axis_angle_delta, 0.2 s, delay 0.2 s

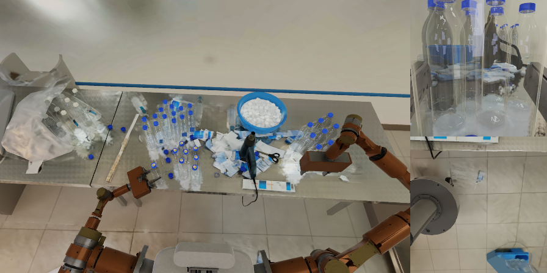R 358 -445 405, 4 -2 -100, 0 -100 2, 84. L 456 275 115, 44 -87 21, -90 -45 1, 53. Camera -82 0 1304, 56 1 -83, 4 -100 1

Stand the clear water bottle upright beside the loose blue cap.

right position: 0.0 0.0 0.0; rotation: -0.60 -0.10 0.80 0.1
left position: 0.0 0.1 -0.4; rotation: -0.96 -0.02 -0.29 0.2; gripper: 4.6
